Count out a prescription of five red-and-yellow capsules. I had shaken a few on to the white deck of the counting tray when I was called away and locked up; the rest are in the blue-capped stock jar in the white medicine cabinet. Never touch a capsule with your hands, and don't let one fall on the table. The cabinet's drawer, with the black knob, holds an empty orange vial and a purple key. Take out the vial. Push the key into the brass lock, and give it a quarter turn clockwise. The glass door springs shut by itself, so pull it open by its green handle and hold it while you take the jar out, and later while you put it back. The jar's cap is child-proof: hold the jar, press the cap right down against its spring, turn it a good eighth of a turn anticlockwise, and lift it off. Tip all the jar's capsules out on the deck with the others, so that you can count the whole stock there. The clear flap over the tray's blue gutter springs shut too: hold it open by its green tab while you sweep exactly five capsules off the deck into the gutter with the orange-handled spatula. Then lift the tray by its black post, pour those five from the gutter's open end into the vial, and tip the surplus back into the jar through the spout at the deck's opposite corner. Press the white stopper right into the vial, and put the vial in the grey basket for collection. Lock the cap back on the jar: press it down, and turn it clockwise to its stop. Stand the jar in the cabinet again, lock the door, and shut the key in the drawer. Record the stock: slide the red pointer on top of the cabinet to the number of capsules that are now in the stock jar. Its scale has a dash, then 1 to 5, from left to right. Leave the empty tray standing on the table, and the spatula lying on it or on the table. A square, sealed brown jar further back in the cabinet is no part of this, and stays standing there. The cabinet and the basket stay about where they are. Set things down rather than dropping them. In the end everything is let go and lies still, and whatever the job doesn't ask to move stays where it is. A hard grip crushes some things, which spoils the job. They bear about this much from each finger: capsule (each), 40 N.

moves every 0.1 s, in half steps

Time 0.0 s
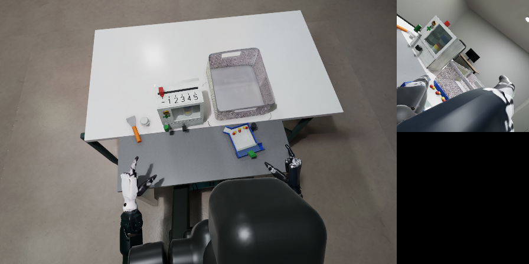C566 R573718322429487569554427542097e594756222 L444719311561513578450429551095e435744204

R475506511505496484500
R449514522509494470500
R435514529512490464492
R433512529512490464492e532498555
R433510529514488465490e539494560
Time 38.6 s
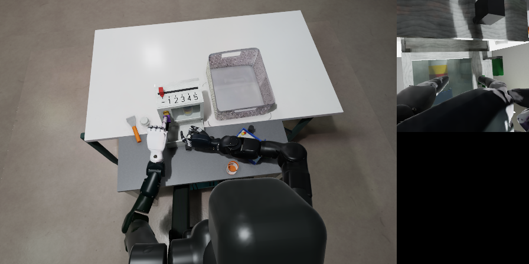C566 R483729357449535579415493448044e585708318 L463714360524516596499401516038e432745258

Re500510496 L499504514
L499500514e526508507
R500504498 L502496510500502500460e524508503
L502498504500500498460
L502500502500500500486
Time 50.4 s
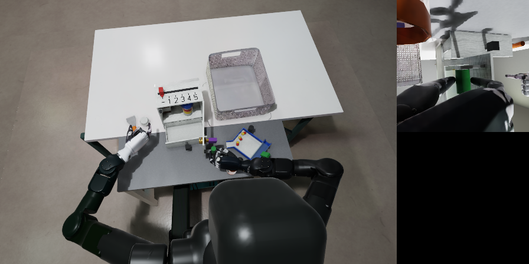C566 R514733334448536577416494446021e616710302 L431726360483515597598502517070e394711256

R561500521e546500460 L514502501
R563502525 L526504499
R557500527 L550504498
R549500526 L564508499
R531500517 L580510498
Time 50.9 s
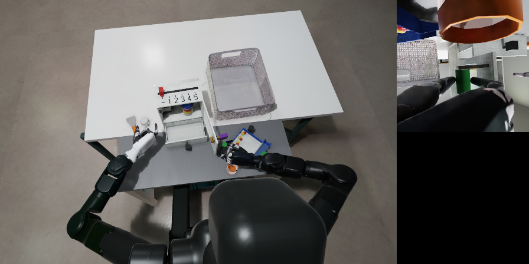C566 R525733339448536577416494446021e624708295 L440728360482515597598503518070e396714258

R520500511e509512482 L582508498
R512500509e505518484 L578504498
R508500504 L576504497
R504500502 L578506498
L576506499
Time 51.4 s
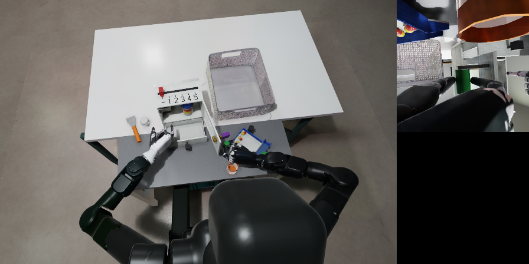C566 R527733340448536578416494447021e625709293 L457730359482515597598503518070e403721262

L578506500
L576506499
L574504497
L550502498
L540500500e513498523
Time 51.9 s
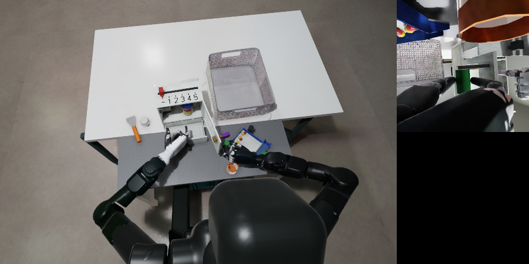C566 R527733340449536578415494447021e625709293 L472732358483515597598502517070e411727267

Re498512494 L534500502e509494522
Re498512494 L536498500
L530496501
L526500501
L520500501
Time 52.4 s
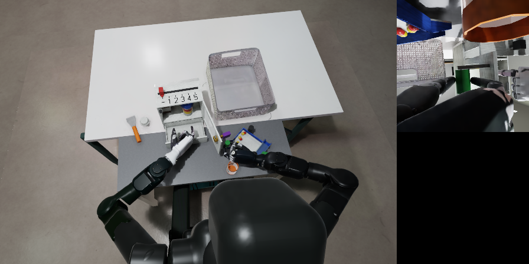C566 R528733340449536578415493448021e625710292 L478733358483515597599502517070e413727271

L518500501e499488518
L516500501e497484518
L516498501
L510498502
L506498502
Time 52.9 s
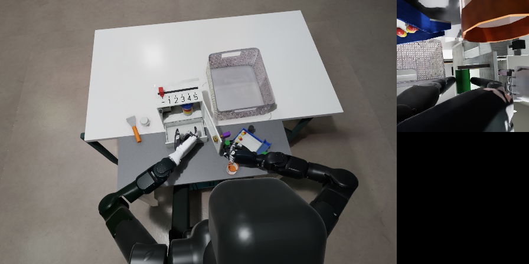C566 R527733340449536578415493448021e625711292 L482733358483515597599503517070e414726273

hold
hold
hold
hold
L501500514
L503502526
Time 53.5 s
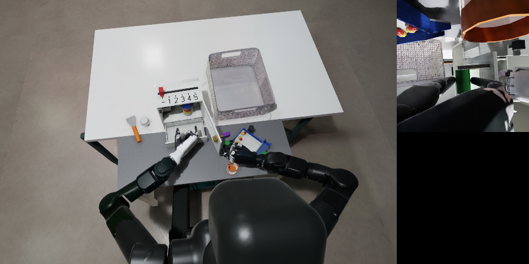C566 R527733340449536578415493447021e625711292 L482733359483515597598503517070e415726275

L508502544
L511500559
L513500571
L511498571
L508494550
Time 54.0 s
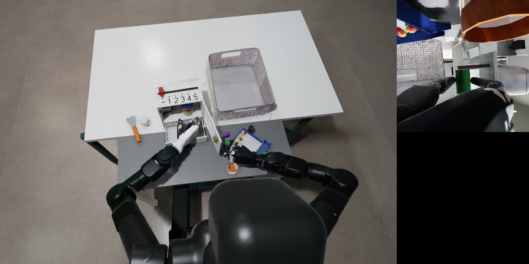C566 R527733340449536578415493447021e625711292 L484735373483515597598503517070e421724283

L502492540
L498496538
L494496536
L497494530
L499494524
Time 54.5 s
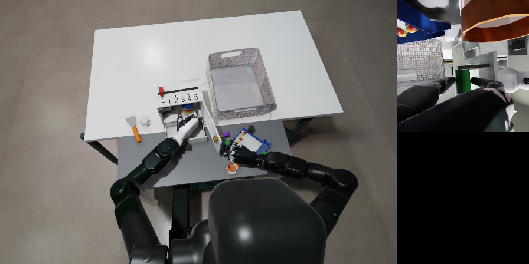C566 R527733340449536578415493447021e625711292 L483735381483515597599503517070e425722287

L499496520
L499496518
L497498518
L497498514
L497496512
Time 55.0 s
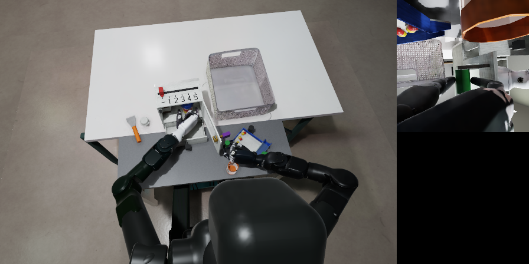C566 R527733340449536578415493447021e625711292 L483735384483515597598503517070e426721289

L499496512
L500496508502500498460
L500498504502500498460
L502498500500502498460
L500498500500502498460
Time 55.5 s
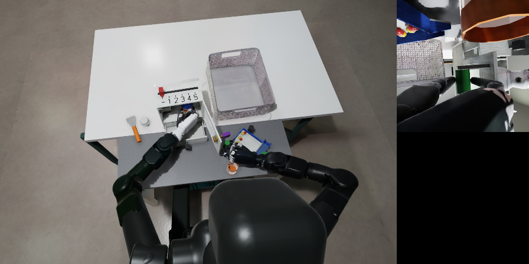C566 R527733340449536578415493447021e625711292 L483734385483515597599503517044e427721290

L500500500500500500460
L498500500500500500460
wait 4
L500488500
L500476500
L505474474
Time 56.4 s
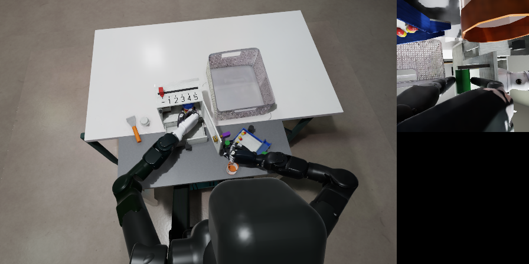C566 R527733340449536578415493447021e625711292 L484733384484515598599502516044e426721290

L506476448
L509488428
L508502422
L500504422
L494504422
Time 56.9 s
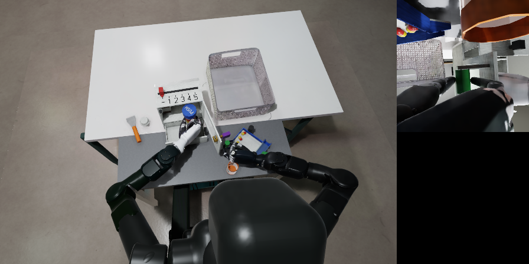C566 R527733340449536578415493447021e625711292 L486729368484515598599501516044e420723282

L469504429
L451506436e440484451
L440506445e438476453
L438504445
L441500443
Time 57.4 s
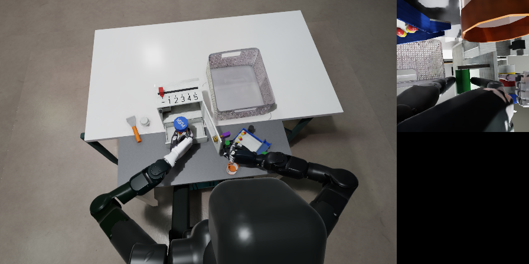C566 R527733340449536578415493447021e625711292 L477730354485515598599502515044e408721271

L450502452
L448504452
L446500446
L450500452
L448502450
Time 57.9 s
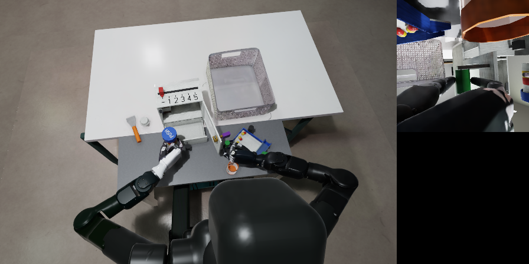C566 R527733340449536578415494447021e625711292 L465730342484516597599501516044e398716258

L446502446
L450500450
R496500498 L448504448
R492500496 L447502444
R490500494 L462500460
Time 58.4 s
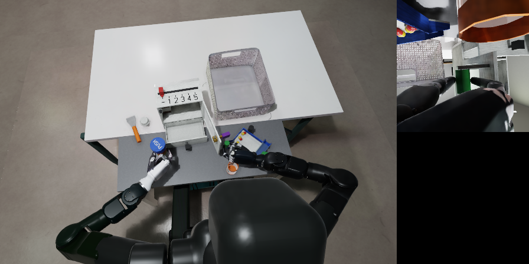C566 R527733340449536578415494448021e624711293 L454730331484515597599501516044e391710245

R480500489 L469506471
R473500483 L475498473e494494456
R453500476 L485496481e500504464
R441500473 L488502489
R427500475 L498504496
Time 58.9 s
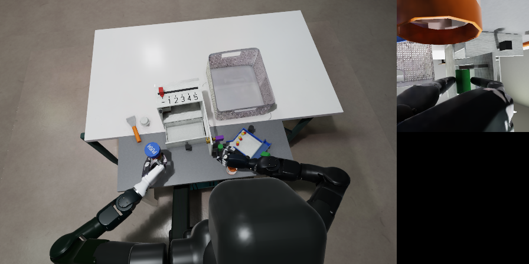C566 R518733335449536578415494448021e619715295 L450730327483516597599501517044e389708238

R421500476e439542527
R435500483e449536522
R434500491 Le506512490
R428500495 Le507514488
R424500497
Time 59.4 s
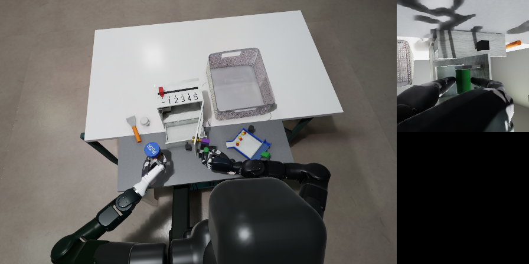C566 R503733332449536578415494447021e606721302 L450730327483515597599502517045e390709237

R422500504
R419500512
R417500516
R419500524e420492536
R423500531e422484537 Le506512490
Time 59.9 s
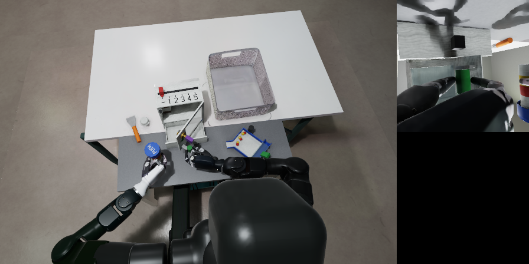C566 R485733336448536578416493447021e589724309 L450730327483515597599502517045e390710236

R424498535 Le506512490
R430498543
R432498547
R438498549
R446498550
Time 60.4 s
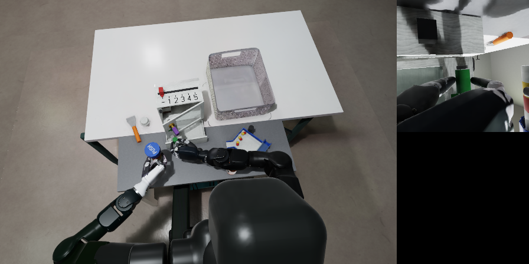C566 R469733346448536577416493447021e574721314 L450730327483515597599502517045e390711235

R456498548
R464498540
R477500529
R483500525
R485500523
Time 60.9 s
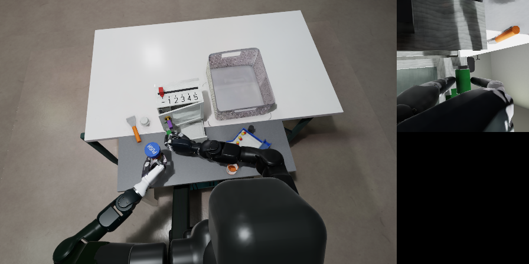C566 R463733354448536578416493447021e566719315 L450730327483515597599502517045e391711235

R487500523 Le504508492
R489500520 Le504510492
R491500518
R495500514
R495500514
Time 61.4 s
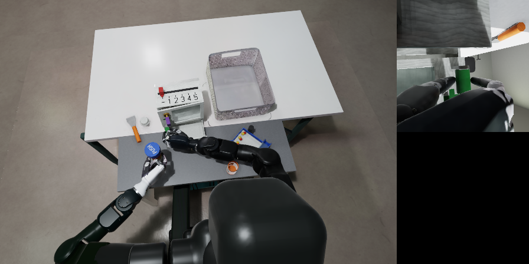C566 R461733357448536578416493447021e562717316 L450730327483515597599502517045e391712234

R495502516
R493500516
R496500510
R500500506
hold
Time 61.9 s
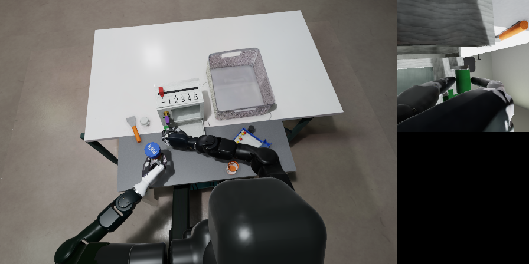C566 R460733359449536578415493447021e561717316 L450730327483515597599502517045e391713234

hold
R500502502502500500528
R500500502502500500528
R502500502500500500518
R502512498498500496506
R502512498
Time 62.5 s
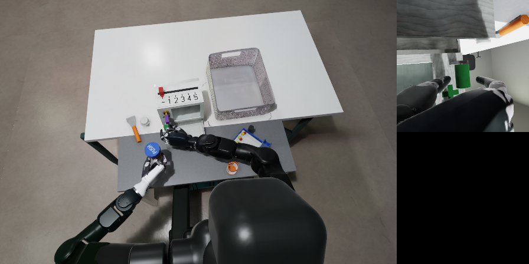C566 R460731360448534578416493447038e561716316 L450730327483515597599502517045e391713234

R502510498
R502508500
R515496477
R530482455496502498500
R536480454482510495514
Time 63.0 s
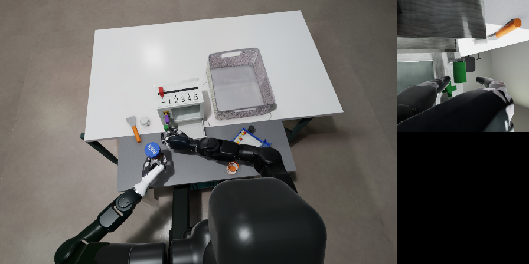C566 R462730354450538578414493449040e564716316 L450730327483515597599502517045e391713234

R538488468470518491514
R529486473468518491518
R523486475468518493514e507462516
R523486479468520493517e503452520
R523480485472520491512
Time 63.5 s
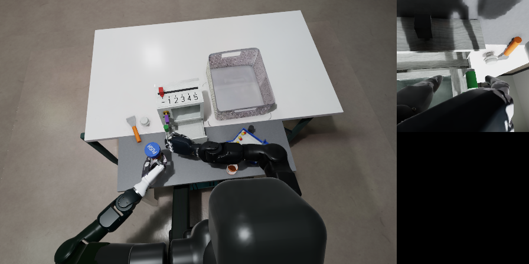C566 R470730348468566569406488468066e567711319 L450730327483515597599502517045e391713234

R521478487472518491514
R519482485470518491510e493456516
R519486485470518491507e493450516
R521482489472520491500
R523482489472520491500
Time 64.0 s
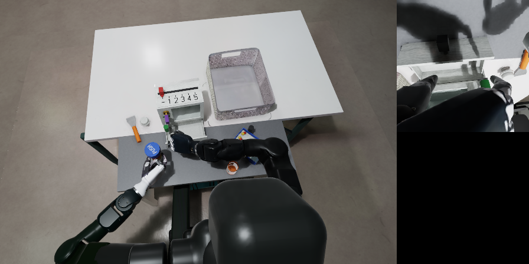C566 R476729344486585550401491488076e565703321 L450730327483515597599502517045e391713234

R519484487470520493500
R517486487468520493500 L510506492
R517488485468522493500 L523512487500504498490
R519486487468522493500e490462508 L543522476500508496490
R519488485468520491500e494454510 L555530470498508496490
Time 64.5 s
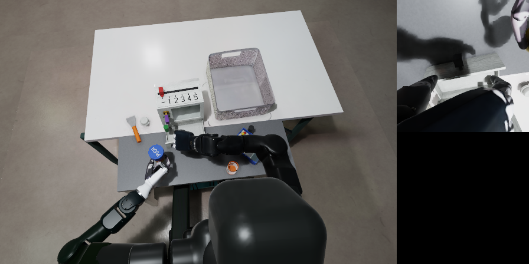C566 R481728338500597523400498507076e563698323 L455732324486513598599502513045e393716234

R512486499484514493500 L565536469498510494490
R506490506498506498500 L567538473498512494490
R502496504 L563540477496510494490
Re506474504 L564538495496508496490
Re508470504 L565536513498508500490
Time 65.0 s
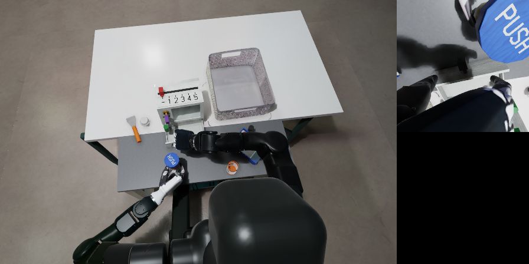C566 R482727338503598519401501510076e562693324 L470741319495515599600500505045e400726234

R504494508 L567530523500510500490
R500496504 L545514520500506498490
R500500498 L535516518500506500490
L533522516
Re504478502 L531526517500504502490
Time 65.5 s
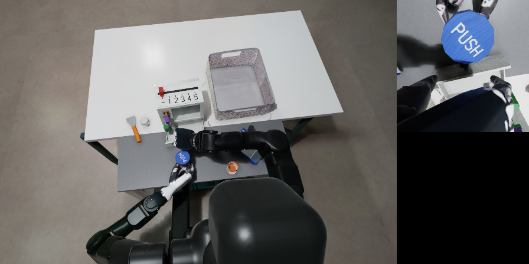C566 R482727339503598519401501511076e563691324 L480747323500515599600501500045e407732241

Re504478502 L529522513500504502490e508504536
R502498504 L522514509e500496536
L512510509
L504510506
L500514504
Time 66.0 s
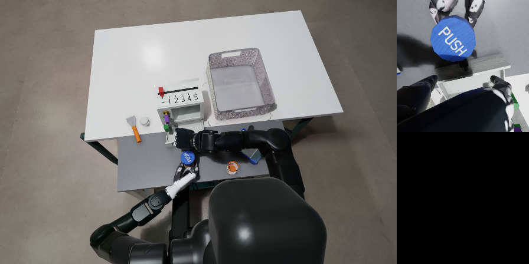C566 R482726339503598520401501511076e563689324 L483751325501516599600503499045e408733245

L500516502
L500512500e496494510
L502510498e493492512
L500510500
L496508502
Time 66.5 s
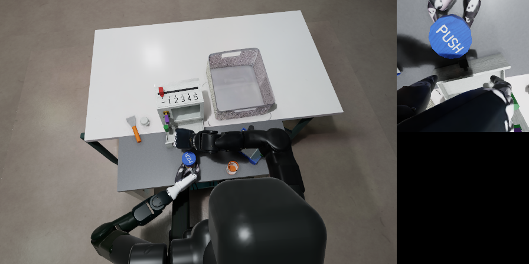C566 R482726339503598520401501511076e563688324 L485753324502515599600501497045e409733247

L494506502
L496506502
L496506502
L496506502
L496506502
L496506502
L496504502
L498504500
